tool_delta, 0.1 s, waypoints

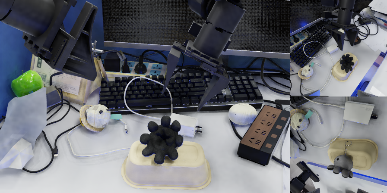R 73 371 594, -43 89 -15, 89 39 -23, 73. L -107 263 513, 65 60 46, 58 0 -81, 74. Camera 541, 0 53 85, 100 0 0

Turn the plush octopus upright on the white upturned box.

R514516516497481532500 L491499506500496500500
